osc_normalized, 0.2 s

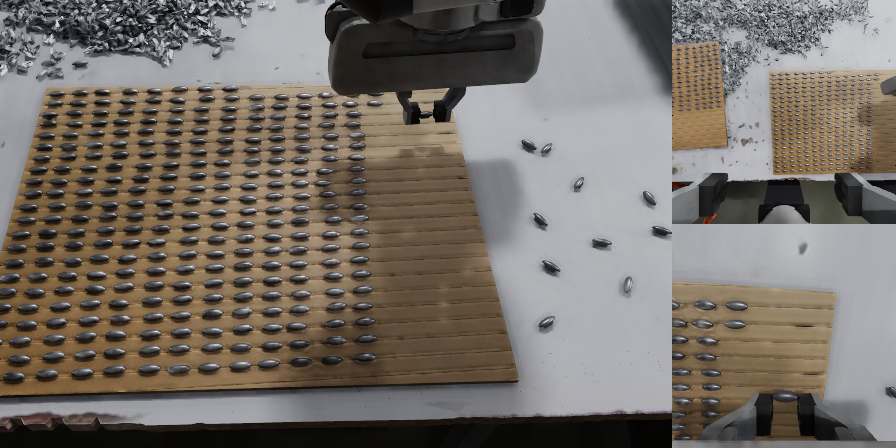R 443 -135 45, -20 -3 -98, 8 -100 1, 18. L 329 234 317, 1 0 -100, -1 -100 0, 78. Camera -4 -14 499, 56 -4 -83, -3 -100 3

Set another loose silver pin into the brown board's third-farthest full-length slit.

[0.067, 0.113, -0.024, 0.020, -0.128, -0.025, 0.61, 0.000, 0.000, 0.000, 0.000, 0.000, 0.000, -1.00]
